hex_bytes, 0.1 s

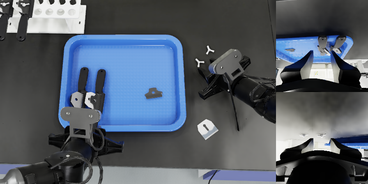R 196 817 380, -48 55 68, -79 6 -61, 37. L -115 764 191, 7 79 62, -100 1 10, 38. Camera 846, 0 94 35, 100 0 0

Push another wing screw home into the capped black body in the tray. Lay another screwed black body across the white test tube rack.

8028047FE8027FA80895B8008008008008008008C0
